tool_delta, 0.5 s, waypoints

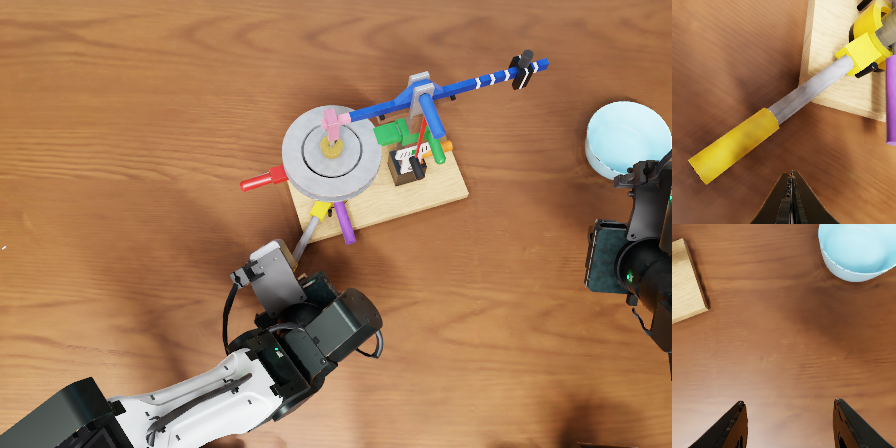R 301 694 230, 3 81 59, 100 1 -7, 37. L -41 848 218, 0 71 71, 84 -39 39, 0. Camera 898, 0 94 33, 100 0 0

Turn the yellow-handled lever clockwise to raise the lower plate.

R497505503498498501501 L497489502503502502500
